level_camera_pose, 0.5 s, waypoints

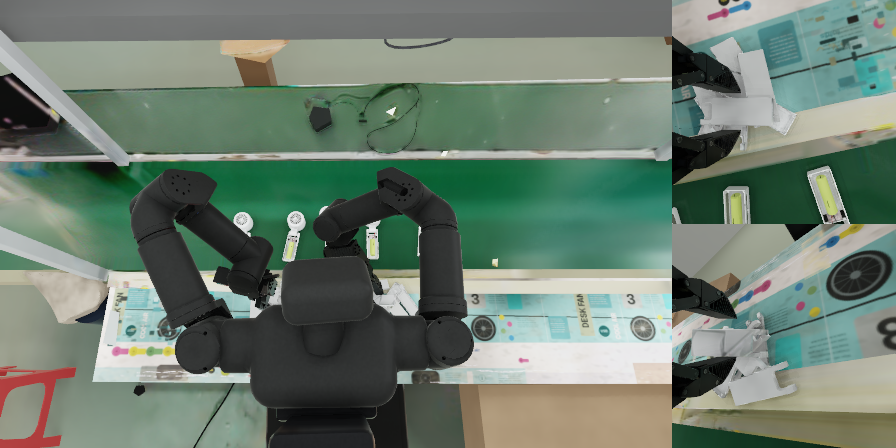R 112 1253 188, 44 79 -43, 26 35 90, 52. L -228 1273 202, -1 100 0, 24 1 97, 52. Camera 1323, -1 94 33, 100 1 0
R528813297544579457526535590052 L443818300499600500524501597052

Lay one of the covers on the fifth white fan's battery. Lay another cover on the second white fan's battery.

R528814297544579457526535590027 L443818300499600500524501597027
